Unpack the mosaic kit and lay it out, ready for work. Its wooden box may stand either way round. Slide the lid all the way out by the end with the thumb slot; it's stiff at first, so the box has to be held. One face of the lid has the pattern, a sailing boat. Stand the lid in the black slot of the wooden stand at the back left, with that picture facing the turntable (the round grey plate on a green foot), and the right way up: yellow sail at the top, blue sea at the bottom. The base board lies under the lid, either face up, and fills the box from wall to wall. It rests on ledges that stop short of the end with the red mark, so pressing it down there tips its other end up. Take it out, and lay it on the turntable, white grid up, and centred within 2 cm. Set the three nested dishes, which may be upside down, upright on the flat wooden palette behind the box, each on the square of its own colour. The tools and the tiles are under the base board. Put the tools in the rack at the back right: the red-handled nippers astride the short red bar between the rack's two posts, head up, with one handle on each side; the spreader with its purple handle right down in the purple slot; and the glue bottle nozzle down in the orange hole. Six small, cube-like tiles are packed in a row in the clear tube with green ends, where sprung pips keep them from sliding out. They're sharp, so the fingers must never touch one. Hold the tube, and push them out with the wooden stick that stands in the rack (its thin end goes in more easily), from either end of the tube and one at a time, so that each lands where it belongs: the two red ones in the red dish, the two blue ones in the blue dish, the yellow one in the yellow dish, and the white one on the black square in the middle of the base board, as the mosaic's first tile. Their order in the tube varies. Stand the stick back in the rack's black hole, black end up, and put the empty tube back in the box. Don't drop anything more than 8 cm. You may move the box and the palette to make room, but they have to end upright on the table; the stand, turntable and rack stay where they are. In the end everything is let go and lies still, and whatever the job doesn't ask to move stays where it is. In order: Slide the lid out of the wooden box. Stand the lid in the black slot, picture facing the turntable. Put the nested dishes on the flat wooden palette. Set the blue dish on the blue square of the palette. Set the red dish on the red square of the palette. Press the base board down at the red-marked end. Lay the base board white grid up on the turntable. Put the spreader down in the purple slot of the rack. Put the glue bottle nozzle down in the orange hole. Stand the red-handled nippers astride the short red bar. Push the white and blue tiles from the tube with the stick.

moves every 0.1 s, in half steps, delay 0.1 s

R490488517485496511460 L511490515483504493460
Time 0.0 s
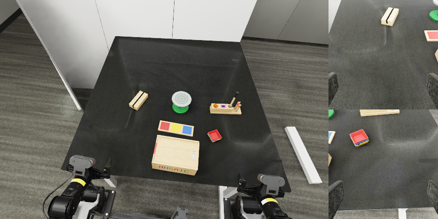C555 R601699305508560579599501489106 L439690320513551585599503484107

R479476534472492521460 L525480528469508487460
R467470555460492528460 L540474545456508484460
R458470568456494528460 L549474554452508484460
R445482579454496522465 L564486562449506487465
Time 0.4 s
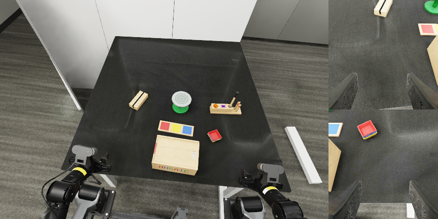C555 R597696310497574567599510493052 L443687325518564574598495481050

R436490586453498518482 L576494565449506489483
R422506589453500512495 L587510568449502495500
R412518588452500506500 L591522568452500502500
R401538581456502500500 L602538561452500506500
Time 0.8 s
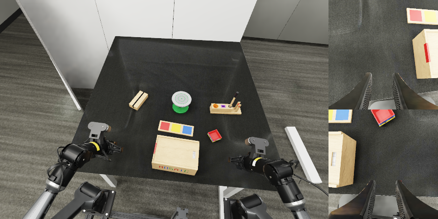C555 R586696323487590542598518492026 L455687336524582552597484480024

R394550574457502496500 L609550554455500510500
R389564560461504491500 L610562542459500514500
R388574550465504487500 L612572534463500515500
R399576533471504487500 L606580520470498519500
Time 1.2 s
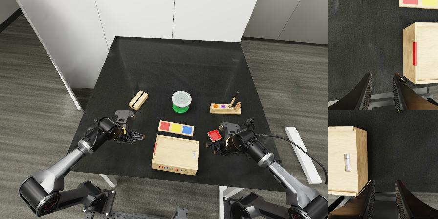C555 R566707335491599513599510487026 L475698346517595525598487483024

R410572524477502486500 L604584513472498521500
R433560514483502488500 L591580502478498520500
R447548509487502489500 L578574495482498518500
R470528507493502493500 L557560491485498515500
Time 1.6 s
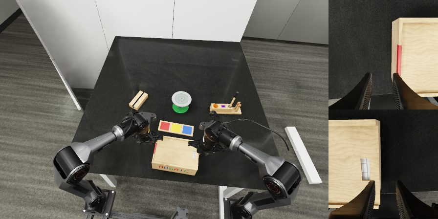C555 R553718337499600500599501486026 L491712348506599512599495485024

R487512507 L543548492489498513500
R497502506 L526526494495500507500
R498500504 L512510495
R500502504 L506502497
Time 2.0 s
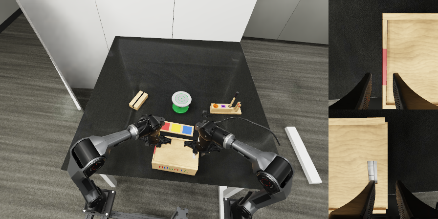C555 R551719338500600499599500485026 L496718347502600508599499485024

R500502504 L504500498
L504500498
hold
hold
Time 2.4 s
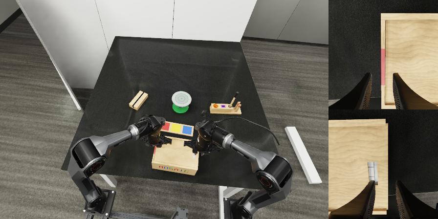C555 R551719338500600499599499485026 L497718347502600508599499485024

hold
hold
hold
R498516498 L500516500496500500500
R498532498 L500534498492500503500
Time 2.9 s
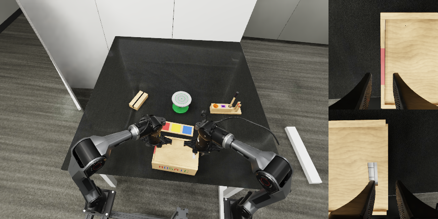C555 R551720338501600499599499485026 L497719347501600507599500485024

R498540498 L500540498494500501500
R500542496 L498540498
R502536496 L500534500
R504532498 L502532500
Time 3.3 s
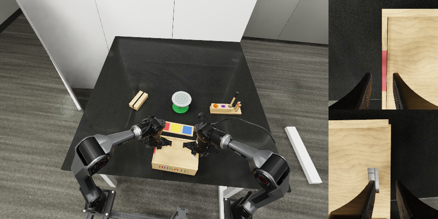C555 R550725338501600499599499485026 L496724347499600505599501485024

R504522498 L502522500
R504514498 L500514500
R504508498 L500506500
R506506497 L500506500
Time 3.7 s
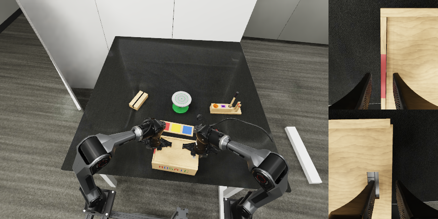C555 R550727338500600500599500485026 L497726347500600505599501485024

R504506498 L500506498
R504504498 L500504498
L498504500
hold
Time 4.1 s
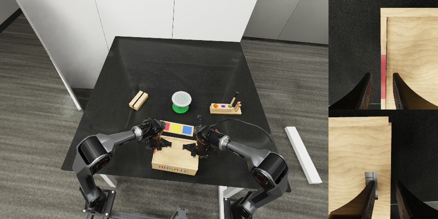C555 R551728338501600499599499485026 L496727347500600505599501485024

hold
hold
hold
R500498500500500500492 L500500500498500500476
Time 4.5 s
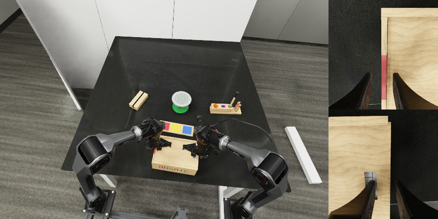C555 R551728338501600499599499485026 L496727347501600504599500485024

R500498500500500500492 L500500500498500500476
L500500500498500500490
L500500500500500502495
L500500500500500502495
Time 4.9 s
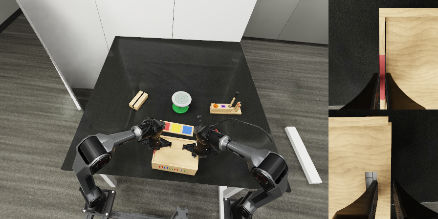C555 R551728338500600500599500485019 L497727347501600504599500485006

L500500500500500500495
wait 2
R506500499 L496500500
R512500499 L492500501
R516500499 L490500501
R522500498 L488500501
R528500495 L484500499
R532500495 L480500500
R535500493 L478502500
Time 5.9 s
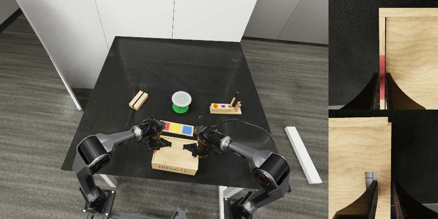C555 R551728338497600501599503486019 L497727347502600504599499485006

R541500492497502494500 L476502500
R545502490497502492500 L476502502
R549502489495502492500 L476502502
R565506486493502491500 L474502500499500506495
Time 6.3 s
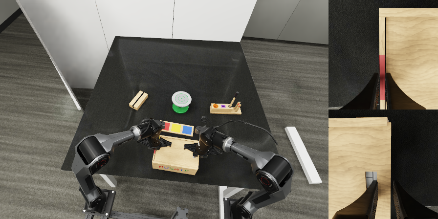C555 R552728338495600503599505486019 L497727347504600504599496485006

R577508483493500489500 L472502501499500508494
R585510480495500490500 L472502501499500508495
R583510482497498494500 L476502498499500506494
R595508481 L478502498499500506495
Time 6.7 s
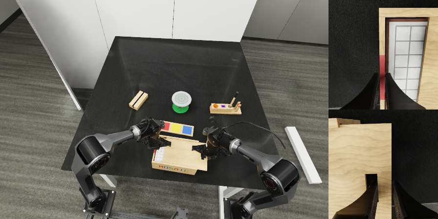C555 R563729336500600500599500484019 L497727347504600504599497485006

R607506482 L482502498499500506494
R613506482 L488502497
R611506482 L490500497
R591504484 L494500497
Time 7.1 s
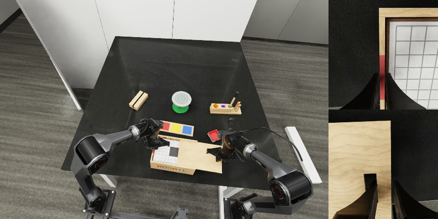C555 R582730333501600499599498484019 L495727347503600504599498485006

R571502487 L496500496
R538500495 L500500498
R514500499
hold
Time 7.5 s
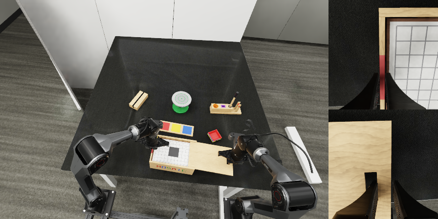C555 R593731331501600499599499485019 L494727347501600504599499485006

hold
hold
hold
hold
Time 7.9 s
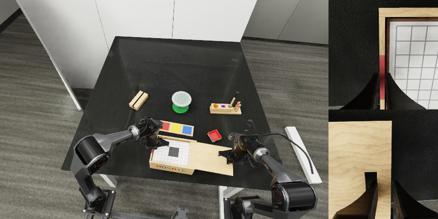C555 R593731331500600499599500485019 L494727347501600504599499485006

hold
hold
hold
R500500500500500498481 L502500498500500500514
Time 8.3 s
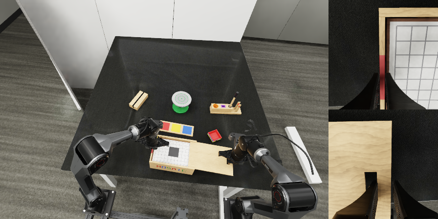C555 R593731331500600499599500485019 L494727347501600504599499485006

R500500500500500498481 L502500498500500500507
R502500500500500498485
R502500500500498498485 L511500505
R502500500500498498485 L509500505
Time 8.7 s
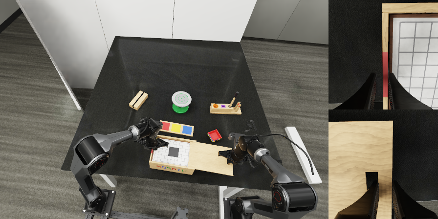C555 R593731331499600499599501485016 L493727346499600503599501485013

L509500505
L509500505
L509500505
L506500503
R526498496 L506500503
R549498491 L504500504
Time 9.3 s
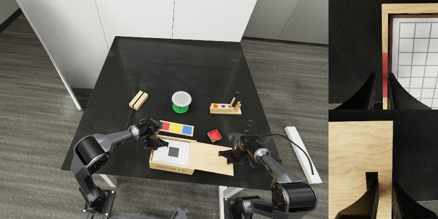C555 R593731331500600500599500485016 L493727347500600503599501485013

R563490490
R561482490
R538462495499500506490
R514444501499500510490
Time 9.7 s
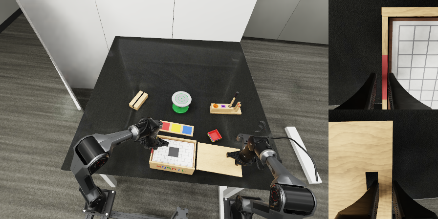C555 R605729329502600498599498486016 L493727347500600504599500485013

R462462522493502529490 L499474494502504500500
R419490537486506547490 L499448488504510500500
R382512555482508566490 L488422473512530503500
R365518564481512576490 L478406460520550504500
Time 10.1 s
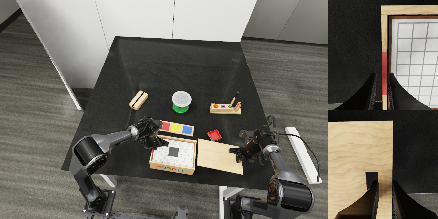C555 R598726333485598491598513484016 L493722346501600505598500481013

R372512570485512574490 L468410457529564507500
R382506571486514570490 L460422455531570511500
R407500563491514557490 L461434467535572515500
R425494555494512547490 L466440479537572515500
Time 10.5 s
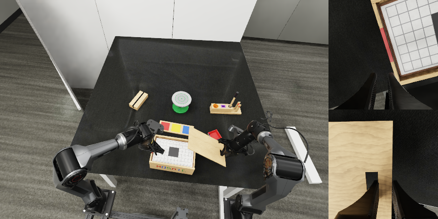C555 R581731343452586483586543474016 L488709339502598522584510447013

R451490537499508530490 L473446492539570514500
R470488525502504520490 L482448502541568514500
R479486516503502514490 L497450512543568514500
R483486512503502512490 L510450519545568514500
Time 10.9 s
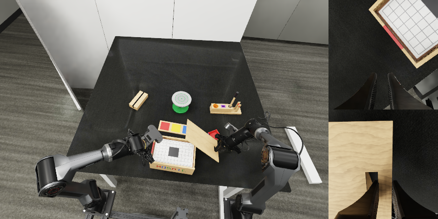C555 R576731346444581483581550471016 L484702338505592538560528425013

R485486511503502510490 L524450526547568514500
R485486511501502510490 L535452529548566516500
R489490509501502508490 L551452530548566516500
R492494505 L561452529548566518500
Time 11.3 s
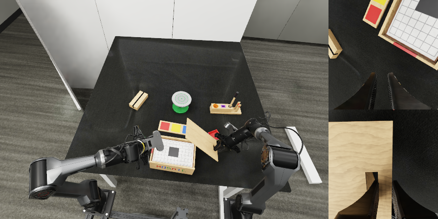C555 R575730347441579484580553471016 L488696342515582556526551418013

R496498502 L575456525548566518500
L582462523548566520500
L596474517546566522500
L606480512544566524500
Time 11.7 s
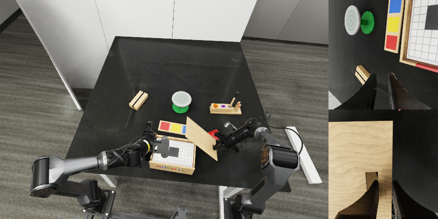C555 R574730347440578484579554470016 L502690347532567567487573433013

L615490506542566524500
L623494501542568524500
L622504497538566523500
L618514493534562521500
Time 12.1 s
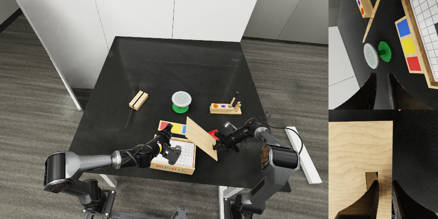C555 R574730347440578484579554470016 L520692348547559566454580461013

L596516491528550518500
L576514491521540514500
L544502496513522507500
L524494500506512501500
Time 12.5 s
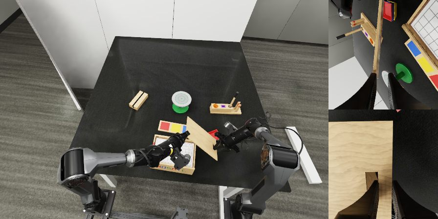C555 R575730348440578485578554470016 L532696347556557560440578482013

L512492501504504498500
L506488503
L504488504
L504490502
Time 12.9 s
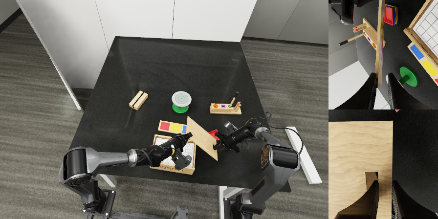C555 R575730347440578485578554469016 L534696347558556559439578486013

L504492502
L502492502
L502494502
hold
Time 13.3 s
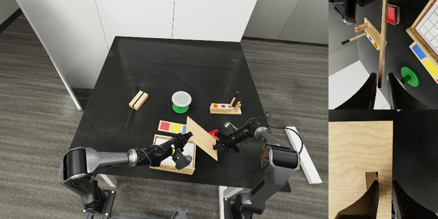C555 R574730347440578484578554470016 L534695347559555559440579486013

hold
hold
hold
L511510509499500506517
L524518518497502510517
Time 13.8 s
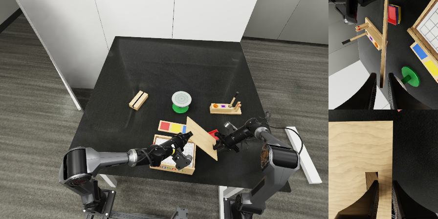C555 R574730347440578484578554470016 L535695347559555559440579486021

L528528526497502510508
L527534530499500508500
L525532532
L525528530
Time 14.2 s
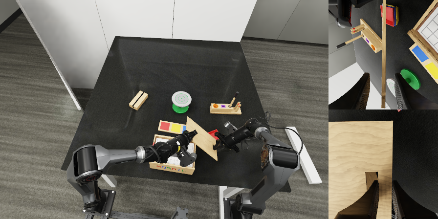C555 R574730347440578484578554470016 L540700352555559559436575485029

L518516518
L509506509
L504500502
hold
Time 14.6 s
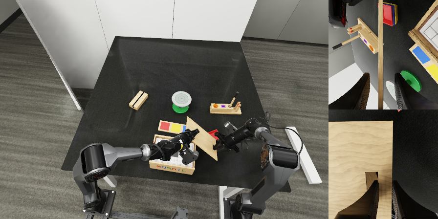C555 R574730347440578484578554470016 L542702354555559559435575485029

hold
hold
hold
hold
hold
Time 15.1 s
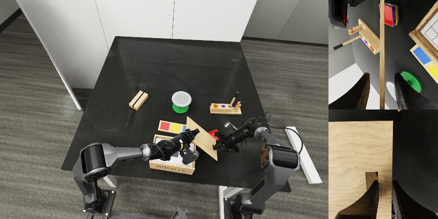C555 R574730347440578484578554470016 L542702354556559558436575485029

hold
L500500500500500500471
L500500500500500500471
L500500500500500500486
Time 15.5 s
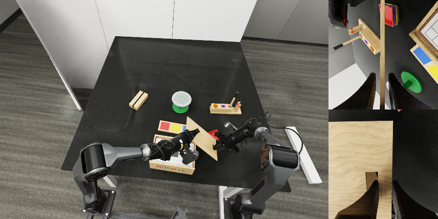C555 R574730347440578484578554470016 L542702354556559558436575485009

hold
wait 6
R502500500500500500514
R502500500500500500508
R500500500500500500505
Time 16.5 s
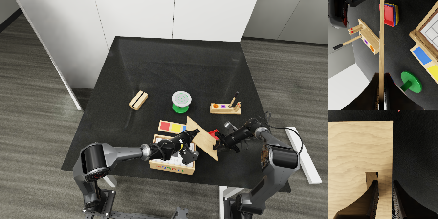C555 R574730347440578484578554470021 L542702354556559558436575485004

hold
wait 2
R515480507504500498500
R531462513506498497500
R536460541525494486500
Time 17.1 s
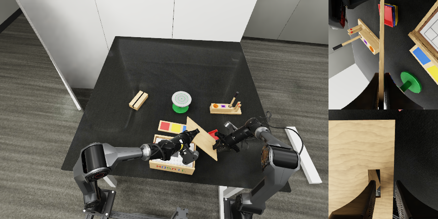C555 R575728348440578485578555471024 L542703354556559558436575485004

R536468563542490474500
R531476579555488467500 L476492518498490498497
R528480590563484462500 L453484534498482498497
R524482592565482462500 L417476554496468500497
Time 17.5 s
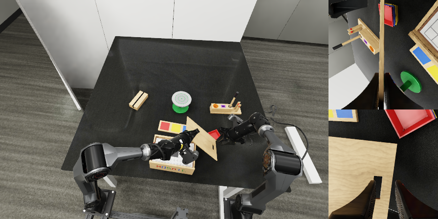C555 R581722358452588503587548490024 L541702356555559559437576484004

R522484590565480460500 L388472566496456500497
R516496587562476458500 L366476570492448503497
R511508581558472457500 L358480567490446501497
R503538558548468455500 L355486557484444499497
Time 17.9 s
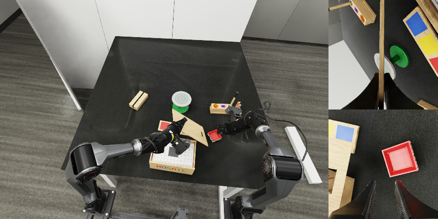C555 R583721372469591528595527515024 L521697367538561570444575466004

R500558540540464456500 L352494550482442498497
R498564520527470463500 L351500542476440496497
R497564508518474472500 L350506534471438495497
R499542506510484483500 L356514525467436491497
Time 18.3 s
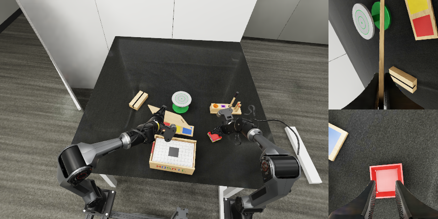C555 R582730375481590539594504535024 L497696376515568571461570441004

R499522506505492491500 L365514520465434485497
R501508508504496496500 L387516516462436477497
R501506506 L403518513461438471497
R501506506 L427520517461440465497
